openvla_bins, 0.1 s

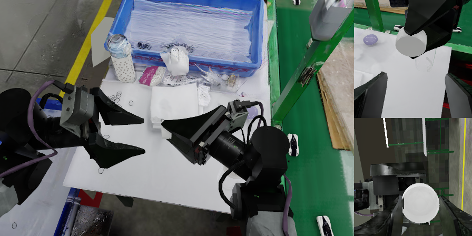R -12 23 515, -76 -53 37, 1 55 83, 38. L -78 32 507, 99 -9 7, 12 85 -51, 64. Camera 728, 0 -50 -87

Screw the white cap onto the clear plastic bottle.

128 128 128 128 128 128 0 128 128 128 128 128 128 186
